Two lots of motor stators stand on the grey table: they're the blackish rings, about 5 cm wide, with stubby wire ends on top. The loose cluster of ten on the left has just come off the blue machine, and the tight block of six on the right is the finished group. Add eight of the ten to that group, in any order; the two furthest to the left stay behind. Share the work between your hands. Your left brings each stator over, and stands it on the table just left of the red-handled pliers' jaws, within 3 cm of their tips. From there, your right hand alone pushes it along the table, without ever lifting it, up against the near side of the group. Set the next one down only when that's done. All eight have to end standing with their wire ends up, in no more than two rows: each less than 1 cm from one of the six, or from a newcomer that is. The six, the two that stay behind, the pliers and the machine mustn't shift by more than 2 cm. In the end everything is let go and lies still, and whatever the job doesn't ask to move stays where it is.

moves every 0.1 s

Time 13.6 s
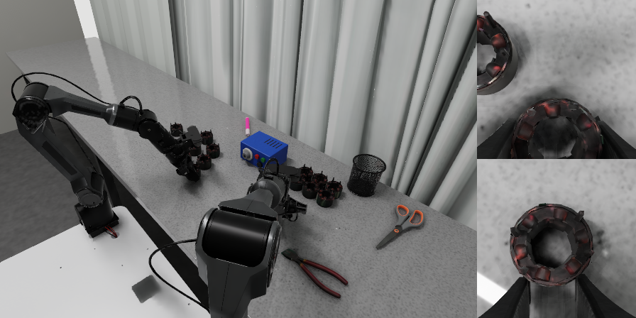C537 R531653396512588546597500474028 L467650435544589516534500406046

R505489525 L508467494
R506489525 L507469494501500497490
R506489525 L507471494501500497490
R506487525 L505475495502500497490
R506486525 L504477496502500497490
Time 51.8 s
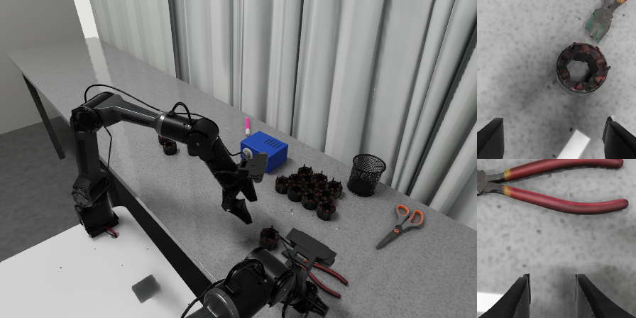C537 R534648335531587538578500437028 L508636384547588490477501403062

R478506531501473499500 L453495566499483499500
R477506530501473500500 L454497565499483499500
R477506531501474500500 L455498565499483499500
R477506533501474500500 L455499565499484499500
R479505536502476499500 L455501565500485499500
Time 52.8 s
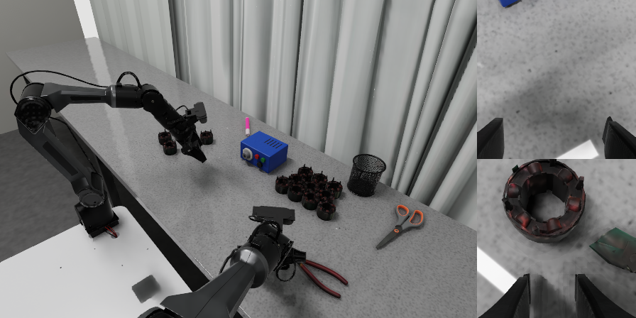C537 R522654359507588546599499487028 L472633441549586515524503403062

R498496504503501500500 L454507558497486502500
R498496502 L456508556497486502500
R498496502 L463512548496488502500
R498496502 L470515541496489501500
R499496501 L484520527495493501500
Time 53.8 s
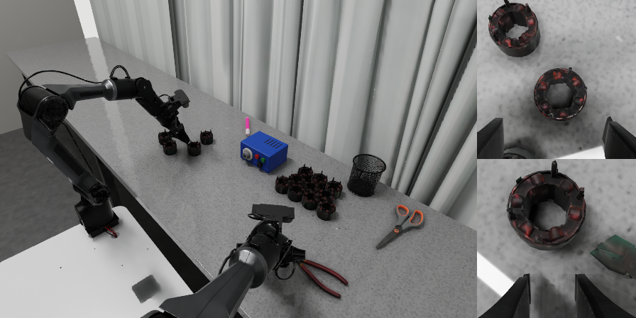C537 R522653360507587548599499487028 L455636469544586526543505410062

L501511495495499500500
L501510495494499500500
L501508496495499500500
L500506497497499500500
L500503497
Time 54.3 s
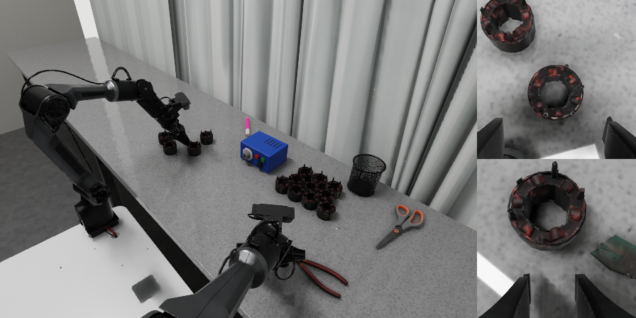C537 R522653360507587548599499486028 L455638468544587523544502410062

L500502498
hold
hold
R500502508 L503506501
R501504516 L507513503
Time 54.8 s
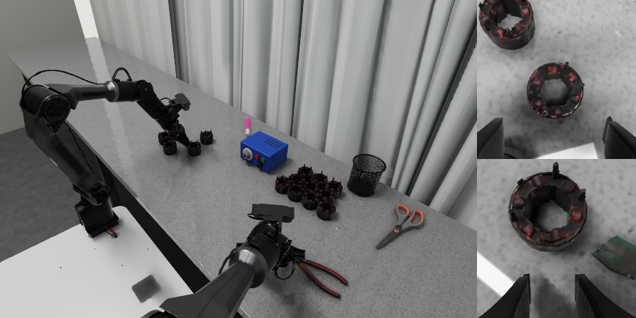C537 R521653361507587548599500486028 L456640468543587523544501410062

R502504523 L512521506
R505502527 L517526507
R506499529 L518526507
R506498529 L518524507
R506497530 L515518505
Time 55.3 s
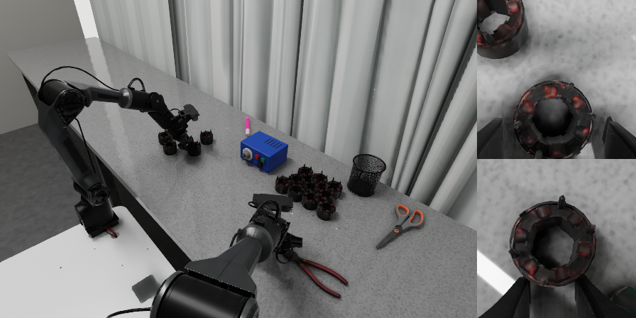C537 R522655370506588547599501486028 L461651470543588522545500411062

R507495530 L512512504
R506494530 L507505502502502499469
R507494530 L504501501502502499469
R506493530 L502499500502502499482
R506493530502500498500 L501498499501501499485
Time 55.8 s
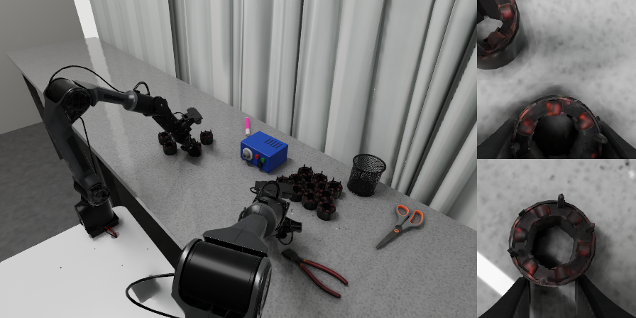C537 R524655381505588546599502485028 L463654471543587522545500411046

R507492530503500498500 L501496500501501499485
R507491530503500498500 L501493500501501499485
R506491530503500498500 L502488498
R506490529503500498500 L503483496
R506489529502499497500 L505476493
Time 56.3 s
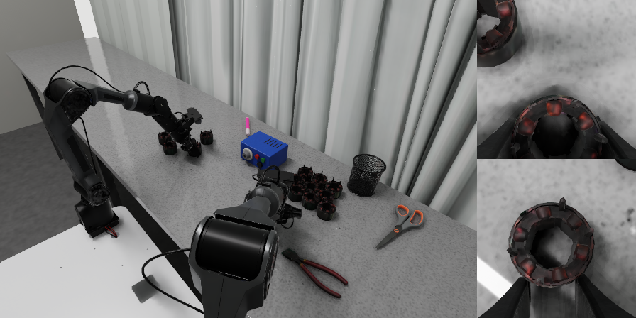C537 R525654392506588547599502484028 L463653470543588520546498411046

R506489529502499497500 L506470492503502499490
R505488528502499498500 L507466492504502499490
R505487528502499498500 L507465493504501498490
R505486528503499498500 L507467493504501498490
R505485528503499497500 L506470494504501498490
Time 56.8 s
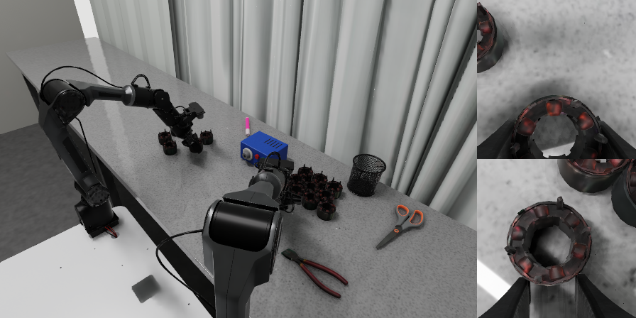C537 R527654403505588547599502485028 L466646467542589519545498411046

R505486524503499497500 L505473495504501498490
R505486521503499497500 L504475496504501498490
R504486514503499497500 L503478498505501498490
R503486509503499497500 L502481501505501497490
R501486500503499497500 L502483502505501497490
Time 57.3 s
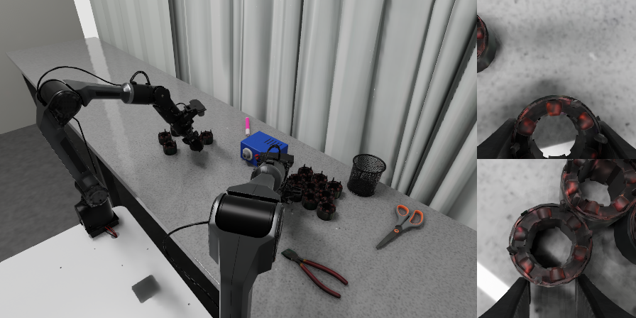C537 R528654409505588546599502485028 L466643465541589519545498411046

R500487495503499497500 L502484502505501497490
R500487489503499498500 L502484503505501497490
R500485486503499497500 L502484503505501497490
R500482491504499497500 L502487502504501498490
R502482497505500497500 L501492502
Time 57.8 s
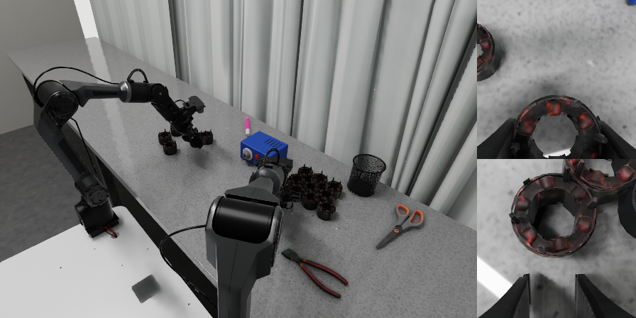C537 R527655404505589545599502485028 L467640465543587522545500411046

R502483500505499497500 L501496501
R503484500504499497500
R503484500504499497500
R502484500504499497500
R502487500503500498500
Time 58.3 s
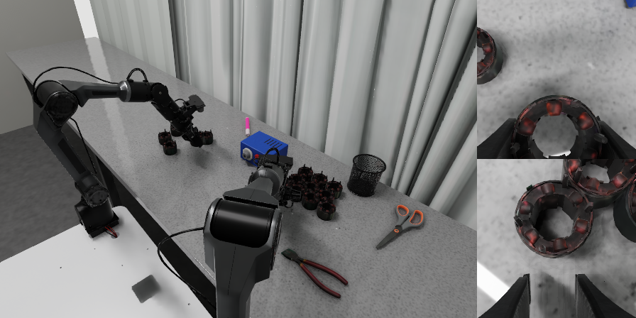C537 R527652404506588547599502485028 L467639465543587522544501410046

R502492501
R502497500
R502498500
R501499501
R501499501
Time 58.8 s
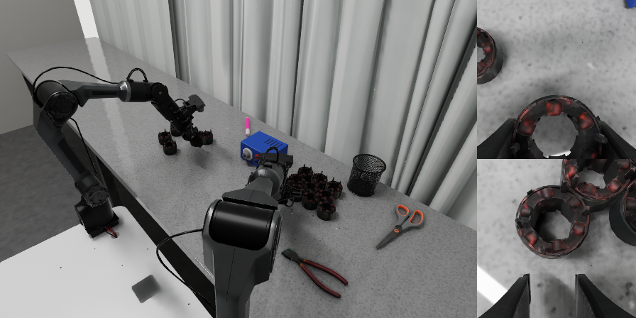C537 R527651404507587548599501486028 L467639465544587522544501410046

hold
R500495493 L505501491500502500490
R498490485 L510501483500504500490
R499488468500503500500 L519501467500507500490
R500490454499506500500 L525501456500510500490
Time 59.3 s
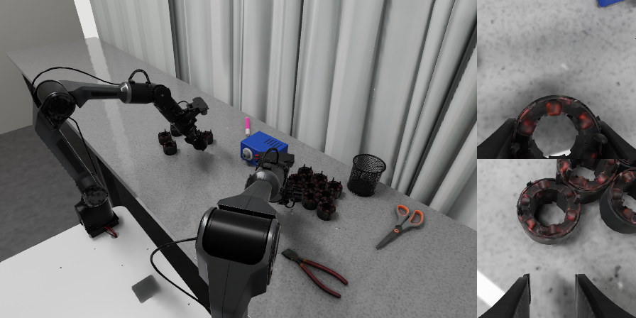C537 R527646399508586550599500484028 L471639458545587519539501408046

R504496439498513501500 L532502444500512500490
R509501430497518502500 L537503438500514499490
R512507424497523502500 L540502434500515499490
R514511423497525502500 L542501434500515499490
R516514423497526502500 L544502434501515499490
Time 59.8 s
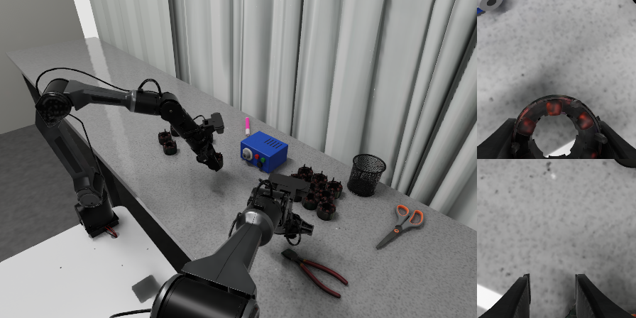C537 R531643369522585548591500458028 L486639430547588508517500402046

R517515423496527502500 L544502434501515499490
R516516423496526502500 L544502434501515499490
R516516423495526503500 L544501434501516498490
R514516432495523503500 L543501434501516499490
R511516440494519503500 L541501434501516499490
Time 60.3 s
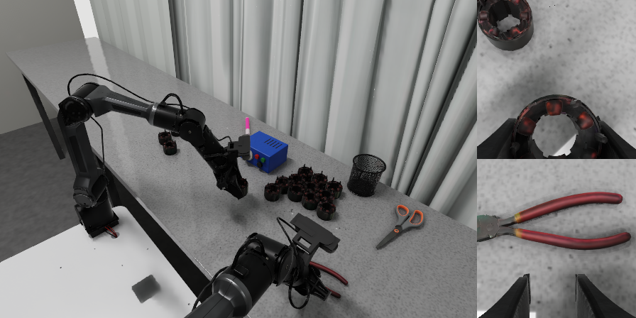C537 R538644339538584538569501427028 L504639401549587496494499400046

R506516456494513504500 L540500434502516499490
R504515468494509505500 L539500434502516499490
R501513483495504505500 L535504442502514499490
R499513493495501505500 L530508450502513498490
R498513498496500505500 L521512468502510498490
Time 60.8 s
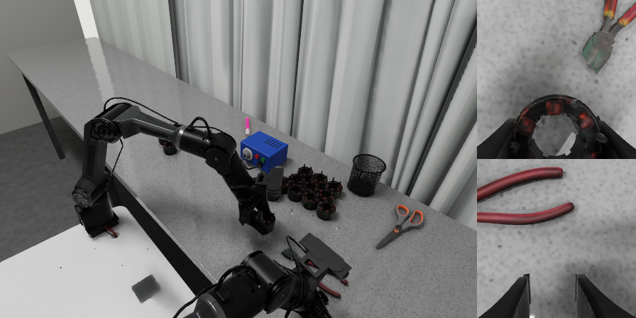C537 R539644328544583533560500420028 L520645376546588488474500403046

R498513499496500505500 L514513480501507497490
R499513499496500505500 L508510491500504497490
R499513500496499506500 L506505495500502496490
R499511500496499505500 L505503498500501495490
R499508500497500504500 L503505499500501496490
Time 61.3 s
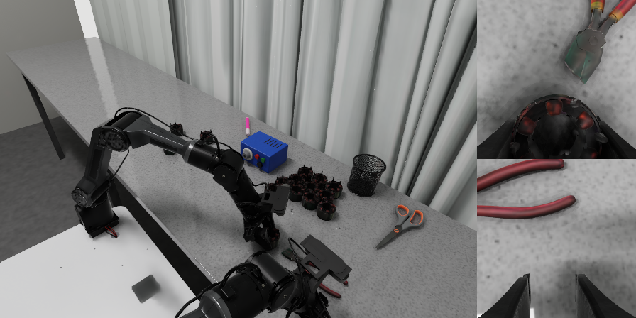C537 R539646328541586532561500421028 L522653372544589487470500404046

R499505500 L502501500500501496517
R499503499 L502495500500501496517
L501488501500501496512
L499485501
L494474502
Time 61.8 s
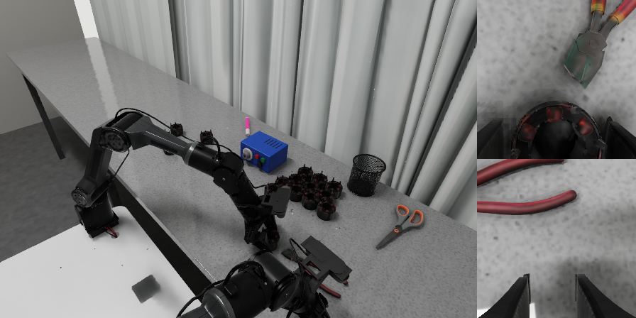C537 R539647328539587531560501420028 L522653372546588486470500404062

L489464502
L480454507500500498500
L475450512
R495501507500496499500 L468459531501493498500
R489502513500493500500 L463472549501488499500
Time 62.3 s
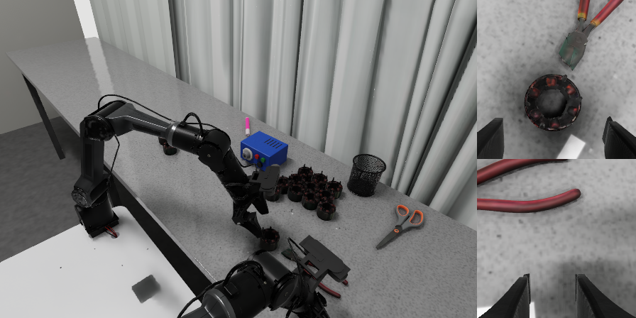C537 R538647329538587531562500422028 L514638375547587486473499404062

R479503523501488500500 L462487567501482500500
R474503530501485499500 L464495578502479500500
R469504535501482499500 L465498580501478499500
R467504539501481499500 L466499580501478499500
R466504541502480499500 L466500580502478499500
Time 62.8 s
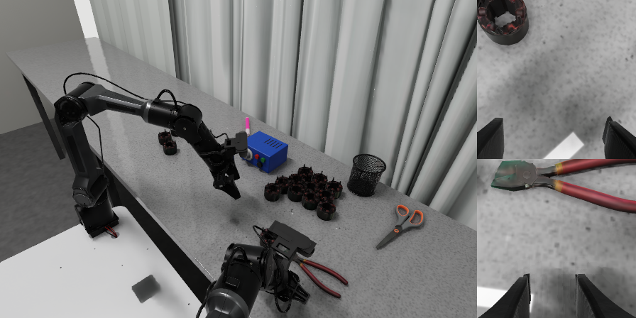C537 R525650342528588539580501440028 L499635405548588500503499400062

R467503543502480499500 L465501579502479499500
R475502543503483499500 L465501579502479500500
R483500543503485498500 L465502579502479500500
R495498536503491498500 L464502578502479500500
R503497529503495498500 L463503576502480501500
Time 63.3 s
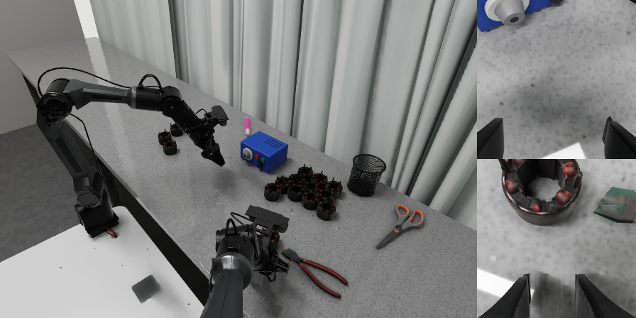C537 R517654357520589542590501456028 L485633438546587517535500406062

R505496518503497498500 L463503576501480501500
R505493511504498498500 L463504575501480501500
R504492506503499498500 L463506574501480502500
R503492504503499499500 L464507574500480502500
R502492504503499499500 L470509568500482502500
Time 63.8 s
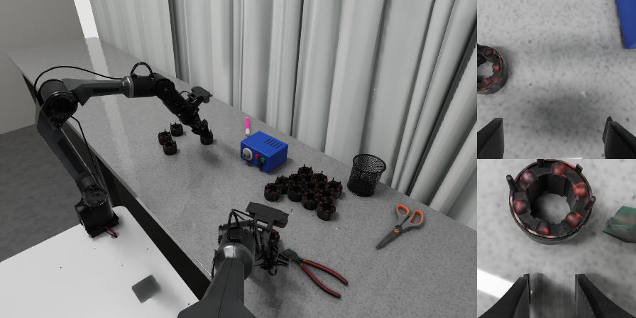C537 R517655360520588542591500458028 L471632469540586532562500421062

R502493503503499499500 L476514561500485502500
R501493503 L486520543499490502500
R501494502 L495523530500494501500
R501496502 L499518517
R500497501 L500512510
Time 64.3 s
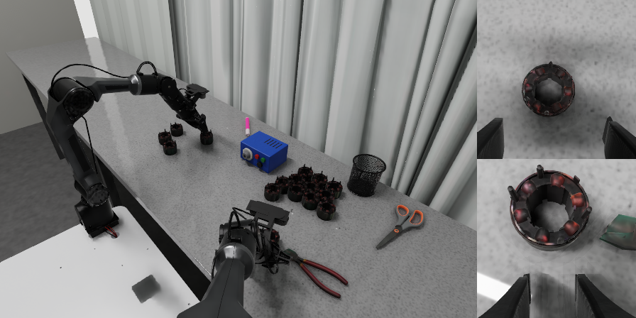C537 R518653361520587544591500459028 L467636482535586536571500429062

L498509505
L498509503
L498509503
L498509503
L498508502
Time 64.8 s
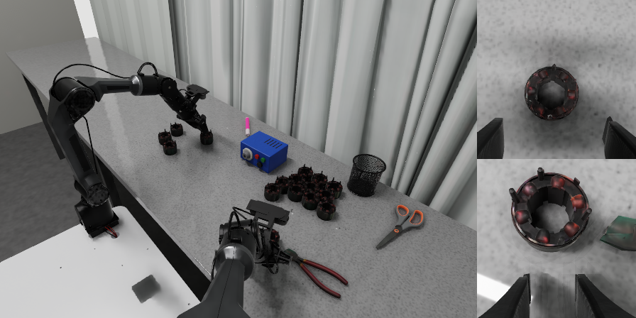C537 R518653361520587545591500459028 L467638483535586536571501430062

L498505501
L499503500
hold
hold
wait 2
R503502508 L502506503
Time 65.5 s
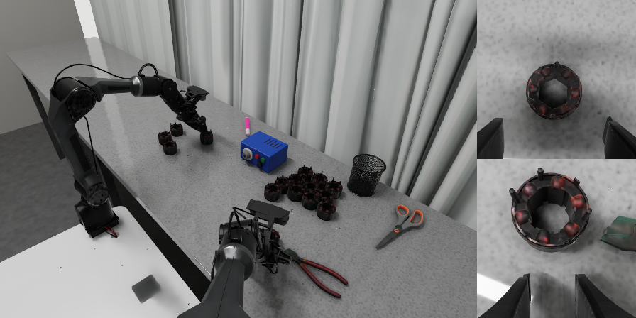C537 R518653361520587545591501459028 L467639484534587536571501430062

R506503516 L505512506
R509504523 L509521509
R511505525 L511526512
R511503526 L512526512
R511502528 L513524511
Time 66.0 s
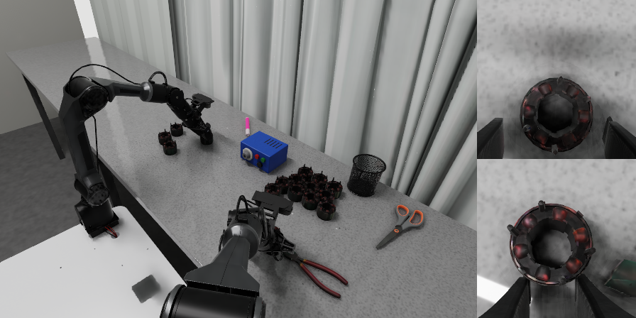C537 R522654369520588544591500458028 L470649488534587535571501430062

R511499529 L511517508
R511498529 L509512506
R512497528 L506505503500500499469
R512497527502501499500 L504499501501500499468
R512496527 L503496500501500499482
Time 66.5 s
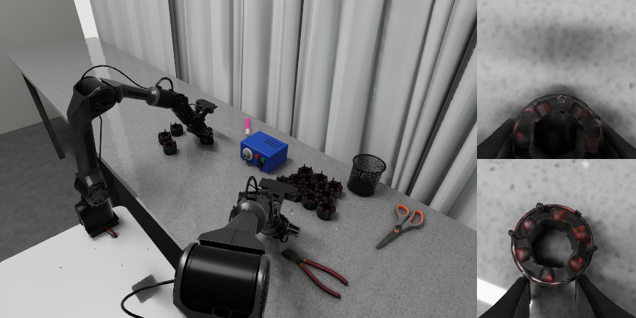C537 R526654380520588544591500459028 L472654490533587535571501430046

R512497527 L502496500501500499485
R513495527 L502494500501500499485
R513494526 L502491499501500499485
R513493526 L502486497
R512494524 L503481495
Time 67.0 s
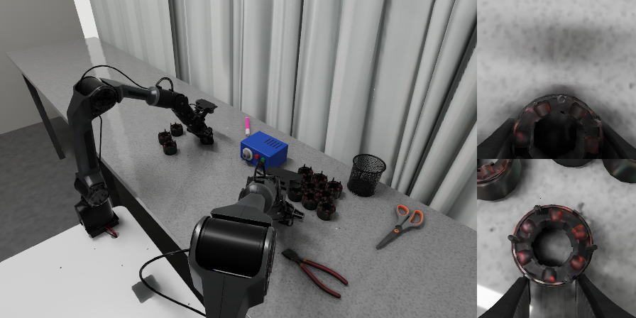C537 R531653391520588544591500458028 L472654489533588535572501430046

R512493524 L504475492
R512494524 L505469491
R511493521 L506464491
R510492519 L506463491503501498490
R506491511 L505466491503501498490
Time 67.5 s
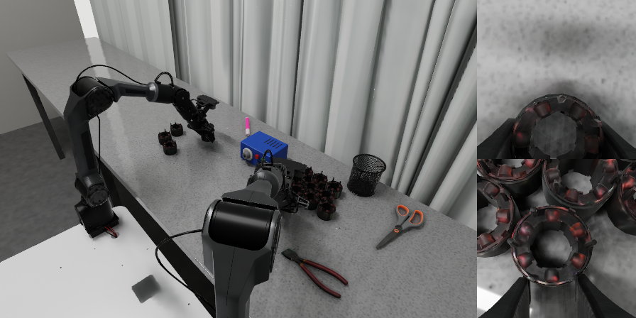C537 R535653400520588543591500458028 L474648486532588533571500430046

R504492505 L504468491
R500492497 L504472492
R498492493 L503474493
R496493488 L502478496502500498490
R494492484 L501481498502500498490
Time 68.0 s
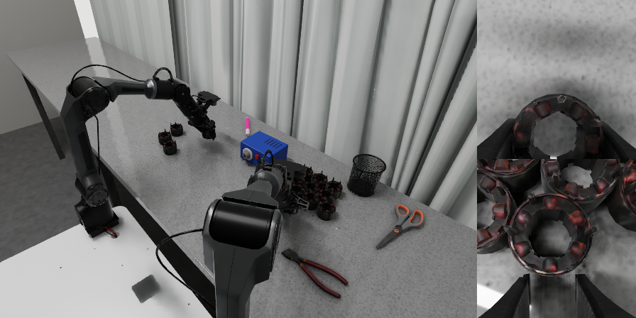C537 R534654399520589542591499458028 L475644483532589533571500430046

R496489489504500499500 L501483500503500498490
R497489495504500499500 L500483500503500498490
R498489498503500499500 L501483500503500498490
R499490499503500499500 L501486500503500499490
R499490498503500499500 L501492500
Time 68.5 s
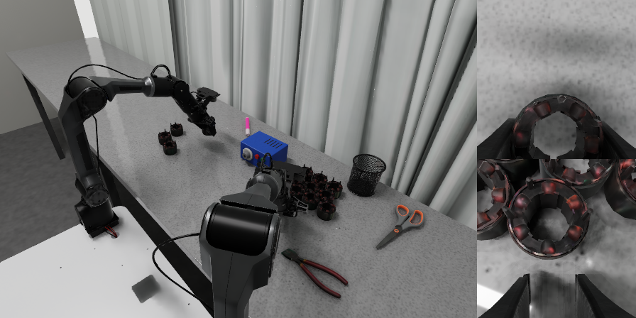C537 R534654397520588543591500459028 L476640483534587535571500430046

R499490498 L500497500
R499492499
R499495500
hold
hold
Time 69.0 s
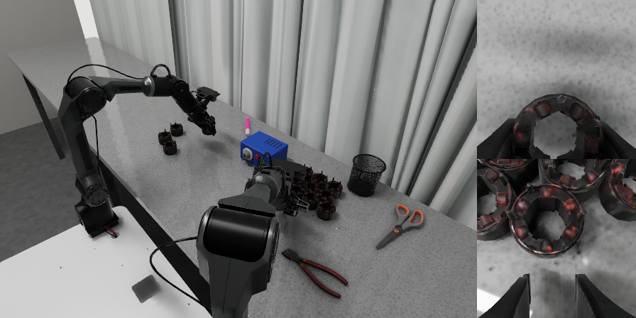C537 R534651397521587545591500458028 L475639483533587535572501430046

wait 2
R496495492 L504500491500503499490
R493490484 L508501482500505500490
R492487467500503501500 L515502465500510500490
R493488452498506501500 L520505452500514500490
R500495435497511501500 L525506439499517500490
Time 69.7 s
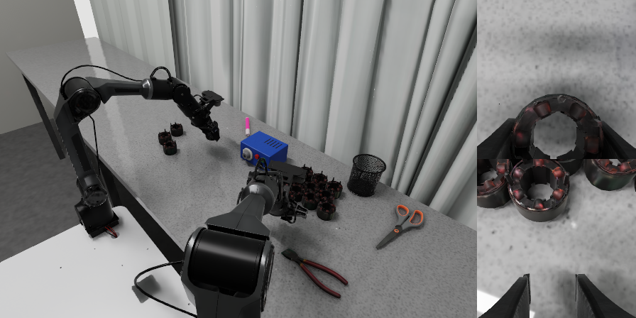C537 R531646385522586546589501455028 L481639471538587531562501422046

R505501424497515501500 L528506432500519500490
R512506419497518501500 L530505428500520500490
R515510417497520501500 L531505427500520500490
R516511418496520501500 L531505427500520500490
R516512418495520501500 L530506427500520500490
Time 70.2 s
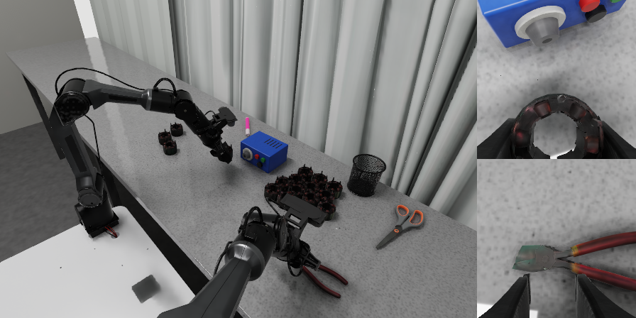C537 R535644352534585541575502434028 L493639440545587518537501407046

R514513427495518502500 L531506427500520500490
R511513435494515503500 L533507427500520500490
R507513452495510504500 L533508427500521500490
R504512465495507504500 L533508426500521501490
R500511482496503504500 L532508426501521501490
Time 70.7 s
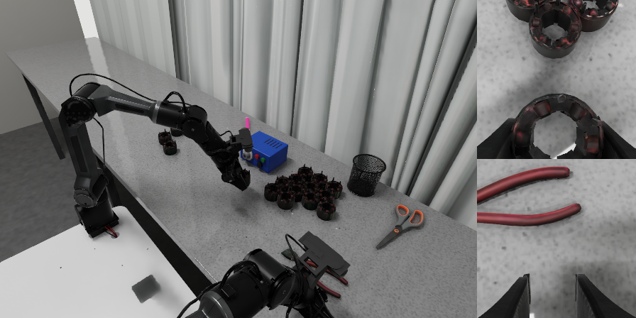C537 R539645329543584533561500421028 L506639409550587504507500400046

R499510493496501505500 L531507425501521501490
R498510498496500506500 L529509426501521501490
R499509500497500506500 L529509427501521501490
R499509501497500505500 L525513435500519501490
R499509501497500505500 L521517443500517501490
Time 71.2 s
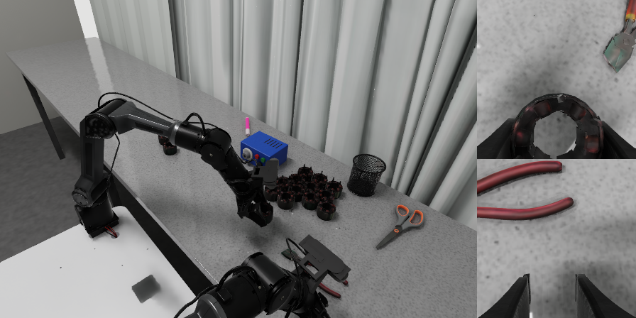C537 R539645328543585532561499421028 L519642380549587491479502402046

R499508501497500505500 L514521460500512501490
R499505501498500503500 L509522474500508501490
R500502501 L504519487499504500490
L504515493
L503512495498501498490
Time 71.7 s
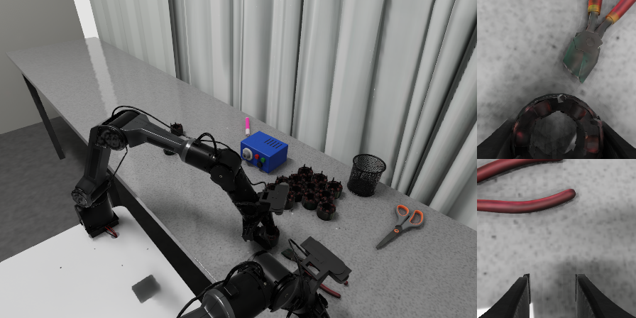C537 R539647328540587530561500420028 L521652372546588487470502405046

L502514496
L501510497499501499517
L500504497499501499517
L500495498499501499512
L498492498
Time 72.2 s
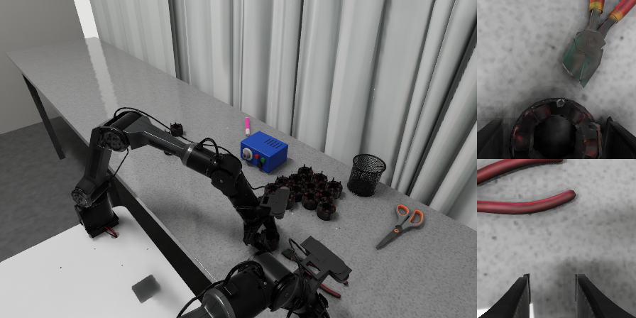C537 R539647328540587530561500420028 L522654371547587487470502405062

L494481500
L488473503
R494501506 L479464508499499501500
R488502512501499501500 L472459511
R479503520501499501500 L460469526499492501500
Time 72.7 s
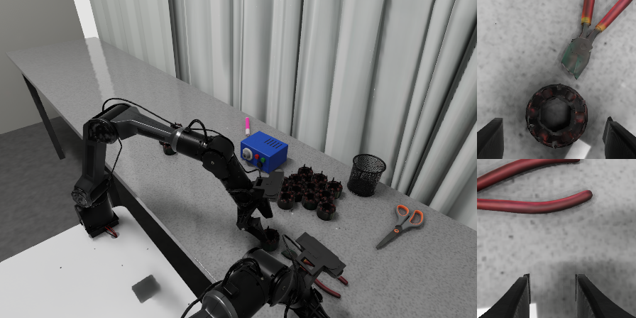C537 R536647332538587532563502422028 L517641373549586486471502404062

R473505524500499500500 L450483540499486502500
R469506528499499500500 L444498554499480503500
R468506529499500499500 L445505562500477502500
R468505531499500498500 L447507565500475502500
R469504531499500497500 L447508565500475502500
